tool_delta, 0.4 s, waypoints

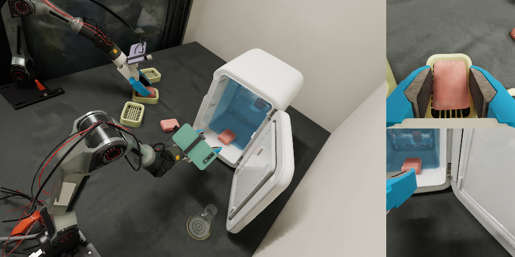R 250 668 614, 67 33 66, 70 0 -72, 85. L -29 731 942, 70 71 9, 12 0 -99, 54. Camera 786, 19 69 70, 96 -27 0

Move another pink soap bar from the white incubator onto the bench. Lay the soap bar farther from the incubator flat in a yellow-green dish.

R500500500500500500499 L501500499500501500512
